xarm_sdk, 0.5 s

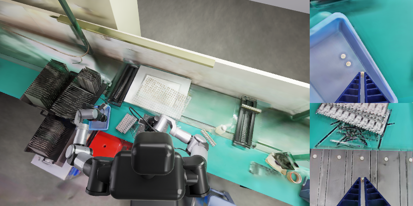R 331 52 59, 14 47 -87, 96 -29 0, 8. L 408 399 50, 25 -15 -96, -52 -86 0, 8. Camera 20 -39 1330, 38 1 -93, 1 -100 -1
right.set_servo_cartesian([330.7, 51.5, 59.1, 179.9, -29.7, 73.3])
right.set_gripper_position(62)
left.set_servo_cartesian([408.2, 398.7, 50.2, -179.9, -16.9, -31.1])
left.set_gripper_position(65)

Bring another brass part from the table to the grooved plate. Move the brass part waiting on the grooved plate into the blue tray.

right.set_servo_cartesian([333.6, 64.3, 40.3, 179.8, -29.8, 74.6])
right.set_gripper_position(0)
left.set_servo_cartesian([411.5, 414.1, 31.9, -180.3, -16.7, -30.5])
left.set_gripper_position(0)
